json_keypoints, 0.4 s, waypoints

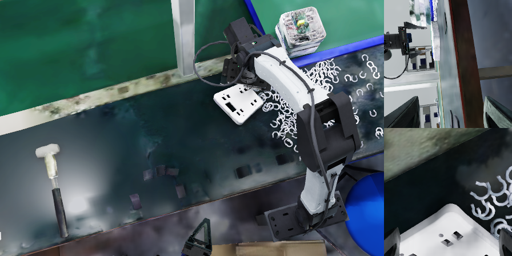R 392 -254 52, 11 -6 -99, -43 -90 0, 84. L 48 -42 22, 80 -58 -17, -13 11 -99, 56. Camera 56 -10 1047, 24 -7 -97, -27 -96 0
{"right": {"points": [378.6, -247.1, 170.7, 414.8, -207.2, 51.6, 370.0, -300.7, 51.8]}, "left": {"points": [-48.4, 26.6, 41.8, 42.9, -38.3, -15.6, 52.6, -46.5, 59.3]}}

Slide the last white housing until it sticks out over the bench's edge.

{"right": {"points": [377.2, -242.3, 150.0, 412.8, -201.8, 30.9, 368.7, -295.9, 31.0]}, "left": {"points": [-48.3, 26.8, 41.9, 42.8, -38.3, -15.8, 52.6, -46.5, 59.5]}}
